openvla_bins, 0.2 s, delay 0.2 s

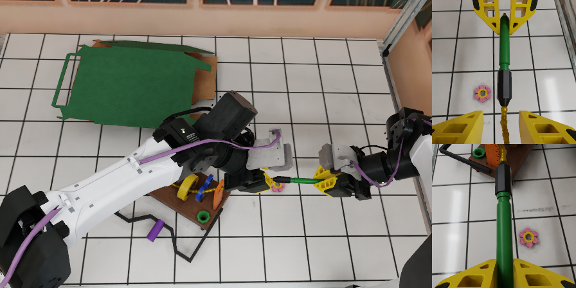R 211 76 752, -76 27 59, 3 -90 44, 11. L 99 59 729, 70 34 63, -2 89 -45, 28. Camera 859, 5 -44 -90

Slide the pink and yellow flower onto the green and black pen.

128 128 128 128 128 128 0 132 130 132 128 128 128 77
